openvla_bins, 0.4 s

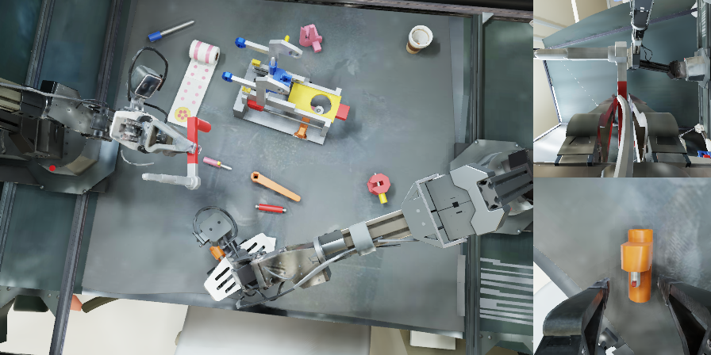R -84 189 880, -38 15 91, 72 -57 39, 47. L -123 -49 686, 92 20 -34, 33 6 94, 9. Camera 919, 1 -19 -98

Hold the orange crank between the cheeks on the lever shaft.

128 127 127 128 128 128 204 128 128 128 128 128 128 0
